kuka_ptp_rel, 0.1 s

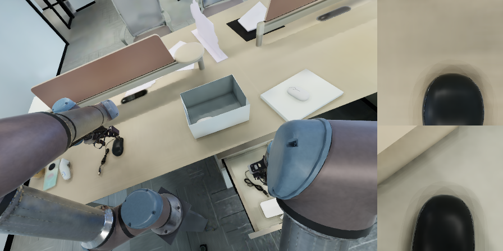R joints 108 -48 127 -169 -88 -81, 391 -15 89, -1 3 -100, -99 -16 0, 82. L joints 145 -84 124 -130 -90 12, 144 729 326, 0 -1 -100, -69 72 0, 82. Camera 88 -1 1012, 35 45 -82, 49 -84 -25

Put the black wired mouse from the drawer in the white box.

R: PTP_REL {A1 0.01, A2 0.84, A3 -0.16, A4 -0.77, A5 0.01, A6 0.22}
R: GRIP(77.2)
